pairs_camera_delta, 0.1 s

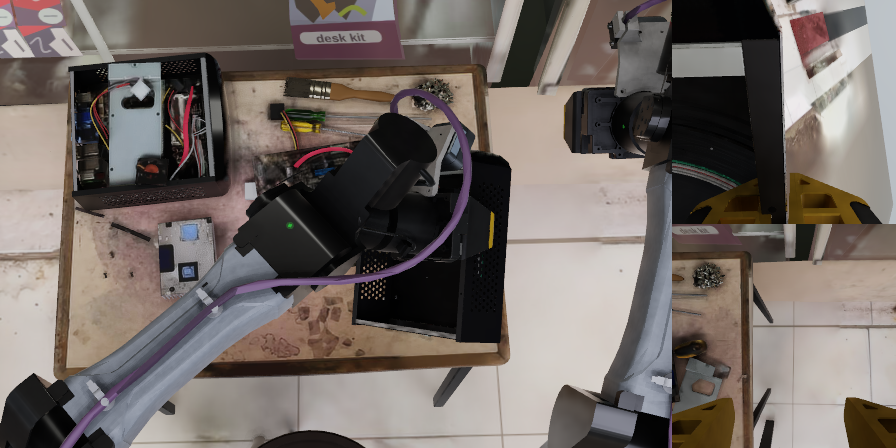R 284 -109 850, -1 -17 99, 100 -3 1, 50. L 144 6 816, 81 8 58, 58 0 -81, 3. Camera 1052, 0 -27 -96

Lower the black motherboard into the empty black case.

R: rotation rx=-0.1 ry=+0.0 rz=+0.1 grip=-1 | L: position x=-21 y=+27 z=+1 rotation rx=+0.0 ry=-5.5 rz=+13.9 grip=-3
